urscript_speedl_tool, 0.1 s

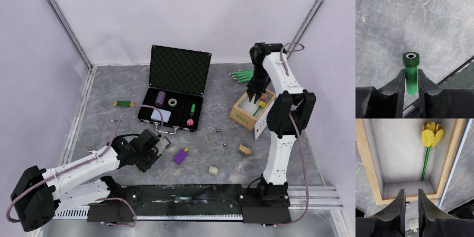R 325 723 510, 24 97 2, 77 -18 -61, 16. L -151 812 239, 24 95 21, 65 0 -76, 16. Camera 859, -2 87 50, 100 3 0

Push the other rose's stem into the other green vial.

speedl(in_tool([0.030, 0.035, 0.026, -0.05, -0.06, 0.10]), a=5) # right
rq_move(208) # right
speedl(in_tool([0.000, 0.000, 0.000, 0.00, 0.00, 0.00]), a=5) # left
rq_move(255) # left
